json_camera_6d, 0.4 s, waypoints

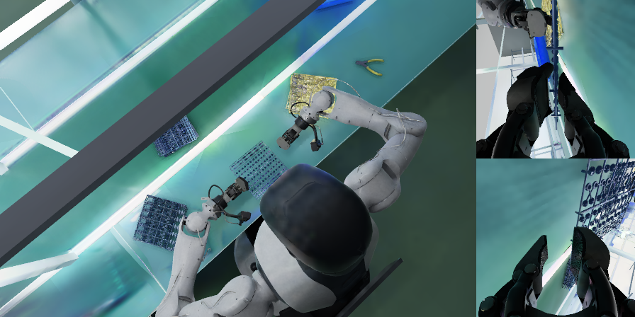R 184 -55 1336, -57 69 44, -37 26 -89, 25. L 23 97 1271, 73 -58 36, -19 33 92, 5. Camera 1394, 0 -17 -99
{"right": {"position": [0.184, -0.055, 1.336], "rotation": [0.732, 0.672, -0.108, -0.368, 0.258, -0.893], "gripper": 0.025}, "left": {"position": [0.023, 0.097, 1.271], "rotation": [0.653, 0.746, -0.129, -0.193, 0.329, 0.924], "gripper": 0.005}}

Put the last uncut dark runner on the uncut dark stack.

{"right": {"position": [0.183, -0.055, 1.336], "rotation": [0.733, 0.672, -0.106, -0.366, 0.258, -0.894], "gripper": 0.026}, "left": {"position": [-0.025, 0.068, 1.274], "rotation": [0.809, 0.580, -0.098, -0.150, 0.365, 0.919], "gripper": 0.000}}
